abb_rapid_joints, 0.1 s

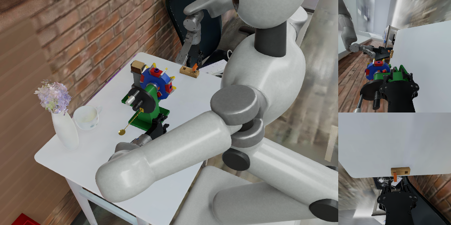R joints 106 64 -130 -107 8 40 63, 366 -358 105, 3 -19 -98, 100 2 2, 37. L joints -72 49 127 -88 34 -37 36, 305 44 96, -1 -97 -23, -31 23 -92, 30. Camera -76 710 983, 32 -60 -73, -88 -47 0
T_ROB_R: MoveAbsJ [105.6,64.1,-129.7,-106.6,8.3,40.0,62.8], vmax, fine, tool0;
T_ROB_R: g_MoveTo 37.1;
T_ROB_L: MoveAbsJ [-71.9,48.8,127.0,-88.0,33.9,-36.9,36.3], vmax, fine, tool0;
T_ROB_L: g_MoveTo 30.5;

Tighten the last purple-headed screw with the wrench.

T_ROB_R: MoveAbsJ [104.2,64.0,-129.4,-106.2,7.6,40.3,62.5], vmax, fine, tool0;
T_ROB_R: g_MoveTo 38.3;
T_ROB_L: g_MoveTo 31.6;
